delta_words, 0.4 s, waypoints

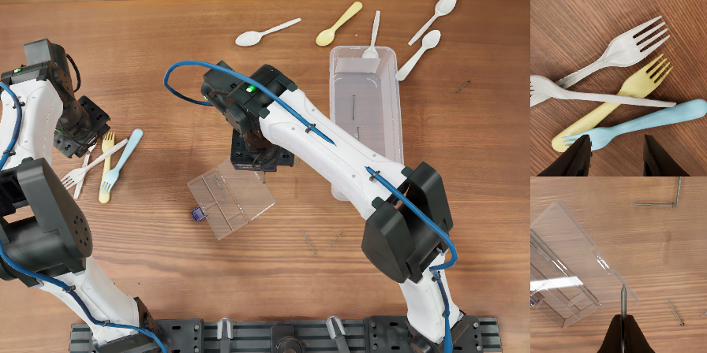R -6 764 264, 2 100 -4, 100 -2 -5, 2. L -342 812 329, -7 100 4, 64 1 77, 32. Camera 901, -1 95 30, 100 1 0

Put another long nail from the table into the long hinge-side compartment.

R left 80 down 50 near 25 tipaway 1 ccw 30 tipleft 1 close 2 L left 120 down 15 away 45 tipaway 3 ccw 5 tipleft 3 open 1
